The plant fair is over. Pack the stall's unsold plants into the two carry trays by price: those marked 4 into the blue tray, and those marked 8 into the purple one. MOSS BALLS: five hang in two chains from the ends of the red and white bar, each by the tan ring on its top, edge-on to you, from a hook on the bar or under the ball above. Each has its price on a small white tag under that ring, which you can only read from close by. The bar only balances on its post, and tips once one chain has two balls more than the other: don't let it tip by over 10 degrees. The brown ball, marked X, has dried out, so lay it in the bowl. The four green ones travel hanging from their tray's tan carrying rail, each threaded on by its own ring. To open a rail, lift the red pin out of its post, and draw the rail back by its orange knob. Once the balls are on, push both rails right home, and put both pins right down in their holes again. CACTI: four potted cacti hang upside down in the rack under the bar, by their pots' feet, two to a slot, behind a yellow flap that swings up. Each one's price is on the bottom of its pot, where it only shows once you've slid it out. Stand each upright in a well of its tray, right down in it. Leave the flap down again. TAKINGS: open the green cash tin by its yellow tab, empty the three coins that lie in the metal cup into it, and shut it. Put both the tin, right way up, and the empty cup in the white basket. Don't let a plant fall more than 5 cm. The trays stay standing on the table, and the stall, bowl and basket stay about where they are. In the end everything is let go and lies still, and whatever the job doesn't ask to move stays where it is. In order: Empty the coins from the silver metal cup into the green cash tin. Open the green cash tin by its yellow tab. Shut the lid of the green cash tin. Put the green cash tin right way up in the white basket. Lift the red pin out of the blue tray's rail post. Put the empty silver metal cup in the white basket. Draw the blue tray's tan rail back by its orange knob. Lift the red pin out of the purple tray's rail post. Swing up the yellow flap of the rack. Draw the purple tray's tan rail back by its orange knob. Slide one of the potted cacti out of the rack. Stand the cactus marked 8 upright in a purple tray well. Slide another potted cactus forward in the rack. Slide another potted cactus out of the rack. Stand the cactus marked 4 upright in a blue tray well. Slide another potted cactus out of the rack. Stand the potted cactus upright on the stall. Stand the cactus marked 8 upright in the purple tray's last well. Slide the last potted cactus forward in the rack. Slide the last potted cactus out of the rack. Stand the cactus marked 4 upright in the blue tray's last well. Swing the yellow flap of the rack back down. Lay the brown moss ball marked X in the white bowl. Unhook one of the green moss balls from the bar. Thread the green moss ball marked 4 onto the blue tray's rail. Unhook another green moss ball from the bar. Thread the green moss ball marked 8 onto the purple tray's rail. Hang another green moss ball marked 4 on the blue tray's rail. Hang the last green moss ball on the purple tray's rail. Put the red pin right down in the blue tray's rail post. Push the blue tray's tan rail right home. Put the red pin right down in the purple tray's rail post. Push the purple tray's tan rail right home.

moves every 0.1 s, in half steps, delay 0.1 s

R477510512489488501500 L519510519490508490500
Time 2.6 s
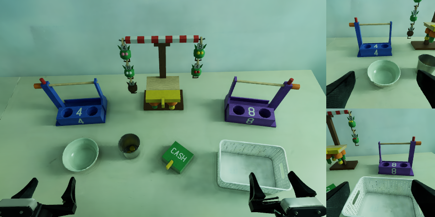C555 R570638296495519598600507504100 L422645295500528596600497500100

R456518524480476504500 L539522538479516482500
R438520533475470504500 L555526552476520476500
R434512538477468503500 L562522557479518473500
R449500532486478503500 L550510546486512478500
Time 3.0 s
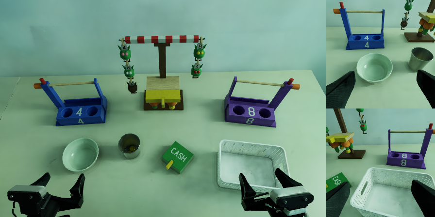C555 R563644300483533593598509515100 L428650300511541590599490492100

R446502531488480504500 L549508544491508482500
R436510534486478503500 L553514544492508486500
R432512534488478502500 L555516543493508488500
R428514531491478500460 L557518542496506493500
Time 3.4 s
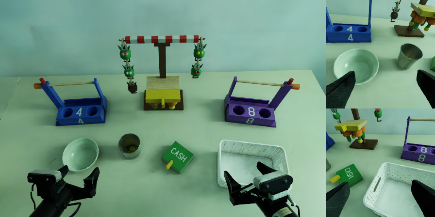C555 R553648304470544585595511528100 L437655306522548585597479486100

R426516526493478499460 L558520541499506498500
R420520524492478498460 L558524541499504503500
R445510520497486499460 L539514531
R445512516501488497460 L543514529506502506500
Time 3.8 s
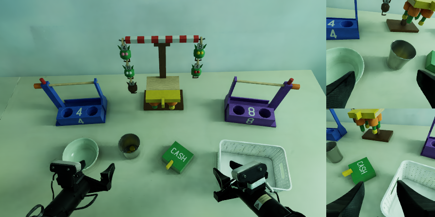C555 R541653307460552576591513539043 L446660312526552581596479482100

R436518512502484495466 L549524528507502510500
R422526512501482493481 L558528532509504513500
R445514511503488496500 L541518526509502509500
R443514512507488496500 L541514526515500510500
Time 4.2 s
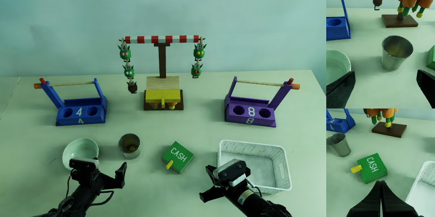C555 R531658308455556570587511548000 L454666315525553581597486479100

R435520510507488496500 L548520526516500514500
R426522510509486495500 L552524529520498516500
R445514511507490496500 L540516524516498514500
R452510512508492498500 L519504515513498507500
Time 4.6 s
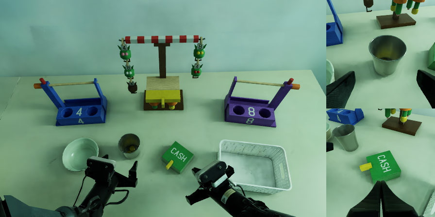C555 R521664308452557566584507555000 L462670319522549584597496476100

R456512510508494498500 L506498508506498503500
R456510507509496500500 L503496505
R464506508509496500500 L502498504
R471504509509498500500 L502498504
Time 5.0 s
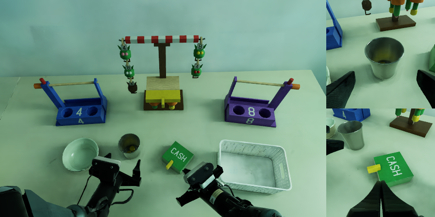C555 R514667308450557565581504558000 L463671320521547586597499477100

R475502509507498501500
R477500508507498501500
R479500507507498501500
R480500509505498502500
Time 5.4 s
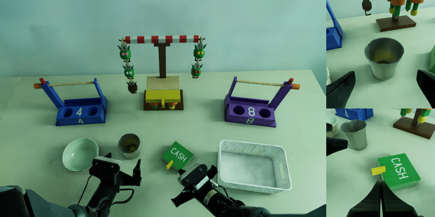C555 R511669308450556566580502560000 L463671320521546586597499477100

R480502509
R483498507
R488496507
R492494506
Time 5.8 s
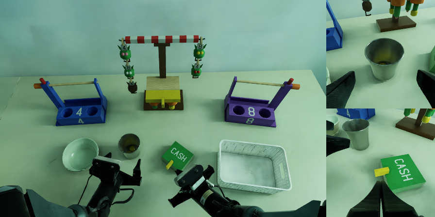C555 R509670309449556566580501561000 L463670321521546586597500477100

R494494506
R495494507
R495494507
R496494505
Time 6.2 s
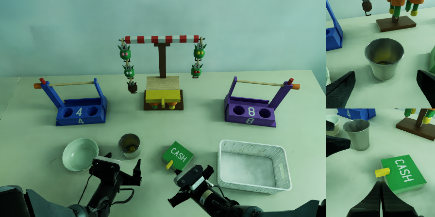C555 R508670309449555566579501561000 L463670321521546586597500477100

R497496504
hold
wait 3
L506510524
L509518543
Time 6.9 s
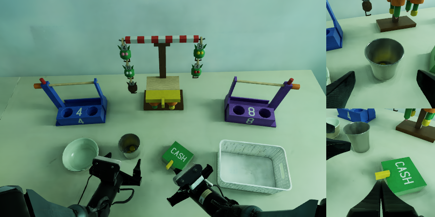C555 R508669309449554566580501561000 L463671321520546586597500477100

L509522552
L510518544
L508514536
L507512530
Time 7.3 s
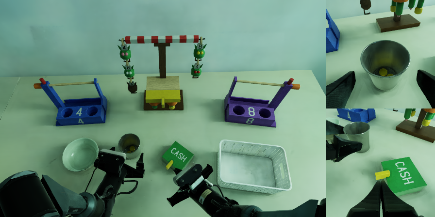C555 R508669309449554566580501561000 L465674328520546586597501477100

L505510527
L505508522
L504506520
L503506519
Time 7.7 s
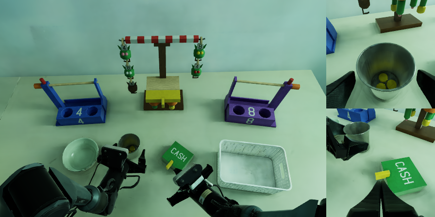C555 R508669309449554566580501561000 L466676332520546586597501477100

L502506517
L504508516501500497500
L501506511
L501502506
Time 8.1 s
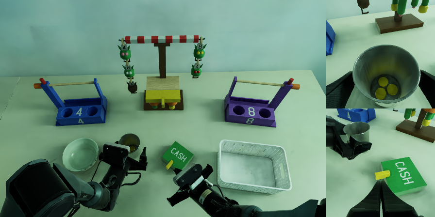C555 R508669309449554566580501561000 L467678335520546586597501477100

hold
L499498503
L499498503501500497460
L499498503501500497460
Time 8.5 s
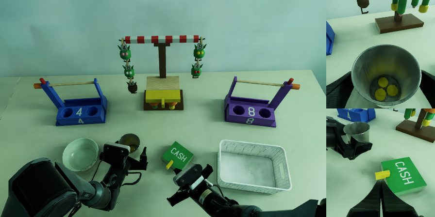C555 R508669309449554566580501561000 L467678335520546587597500477092

L498498501499500498468
L500500500499500498482
L500500500499500498482
L500500500500500500482
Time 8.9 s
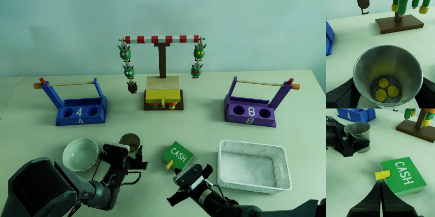C555 R508669309449554566580501561000 L467678335521546587597500477071

hold
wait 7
R500516500 L500484500
R500530500 L499472498
R499534498 L500464500
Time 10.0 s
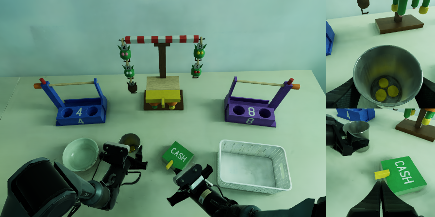C555 R508670310449554567580501560000 L467677335521546586597500477071

R500530496 L498462501
R502526495 L496466502
R502522495 L498470501
R502520495 L499472503
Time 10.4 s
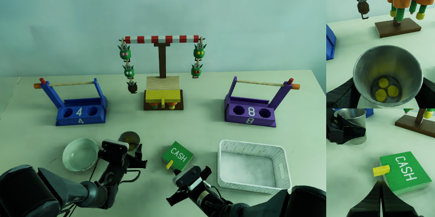C555 R508675310450554567581501559000 L467673335521546586597500476071

R503520494 L499474503
R503520494 L499472503
R503516494 L500476504
R502510492 L500480504
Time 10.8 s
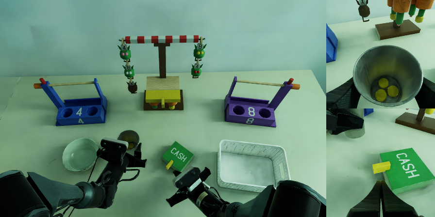C555 R508678310450554567581501559000 L467670335521547586597500476071

R502506492 L502484504
R503504494 L500486504
R503504494 L500488504
R505504493 L500488504
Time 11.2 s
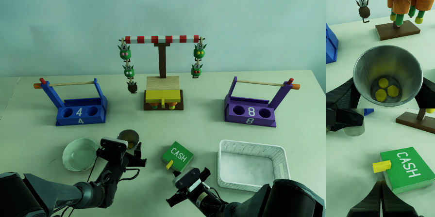C555 R508678310449554567580501559000 L467669335521547586597500476071

R503504494 L500490504
R503502496 L499494503
hold
hold
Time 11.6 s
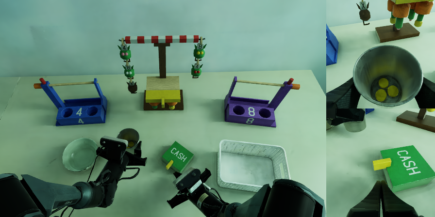C555 R508679310449554567580501560000 L467668335521546586597500477071

hold
hold
R487512514
R473522530
R462528543
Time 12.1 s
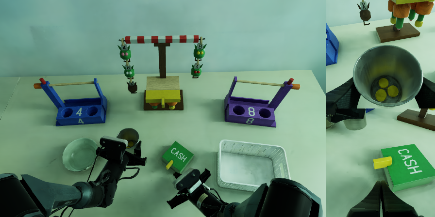C555 R507681310449555566580501561000 L467668335521546587597500477071

R458526549
R471514536
R484504522
R495498512
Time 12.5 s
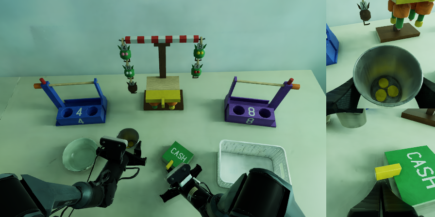C555 R502685315449555566579501561000 L467668335521546587597500477071

R498496510
R498472508
R497450506503500501500
R499432507
